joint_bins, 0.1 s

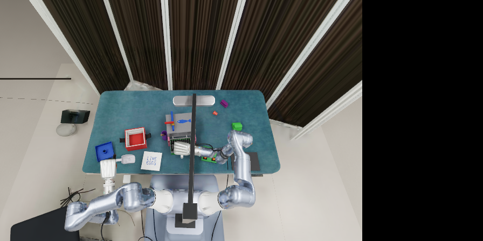R joints 87 -81 -14 -100 -74 55 -51, 341 32 125, 18 1 -98, -3 100 0, 0, tips -16 102 95, -37 107 127, -34 78 77, -48 82 65, -65 81 58. L joints 16 -70 3 -106 106 110 42, 218 418 230, 64 1 -77, 77 2 64, 36, tips -5 96 119, 12 123 147, 13 81 72, 32 79 72, 49 80 66. Camera -114 24 1347, 48 1 -88, 2 -100 0

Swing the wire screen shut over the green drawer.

127 125 128 130 128 129 126 0 128 128 128 128 128 128 128 128 128 128 128 128 128 128 128 128 128 128 128 128 128 128 97 128 128 128 128 128 128 128 128 128 128 128 128 128 128 128
